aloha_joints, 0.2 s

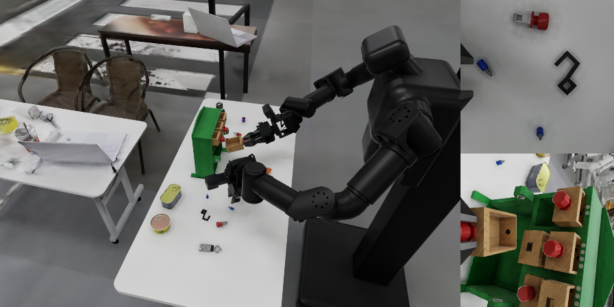R joints -27 -37 57 -112 -59 26 -43, 502 -44 161, 84 28 -47, 33 -94 4, 20. L joints -43 38 -58 -79 136 21 72, 503 201 65, 15 -5 -99, 57 -81 13, 28. Camera 330 950 1042, 17 -70 -69, -97 -24 0
[-0.753, 0.671, -1.005, -1.372, 2.375, 0.361, 1.248, 0.26, -0.475, -0.643, 0.989, -1.951, -1.021, 0.448, -0.758, 0.19]

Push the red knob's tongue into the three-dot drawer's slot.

[-0.835, 0.655, -1.063, -1.246, 2.342, 0.597, 1.188, 0.25, -0.463, -0.619, 0.997, -1.945, -0.999, 0.426, -0.782, 0.07]
